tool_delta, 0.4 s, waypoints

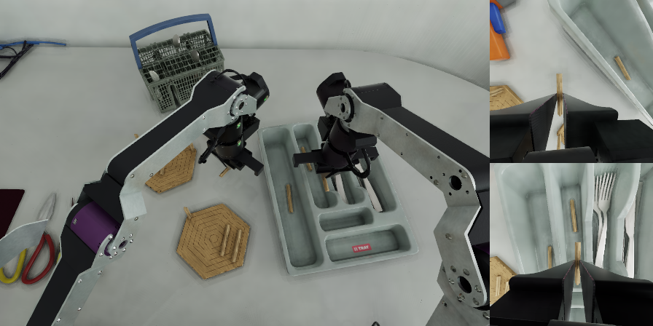R 179 550 269, 1 100 0, 100 -1 10, 8. L -37 561 301, 1 100 0, 78 0 -63, 7. Camera 634, 0 88 48, 100 0 0

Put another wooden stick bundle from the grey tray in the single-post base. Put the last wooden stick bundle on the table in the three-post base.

R443351501500500520492 L450398477501500445493
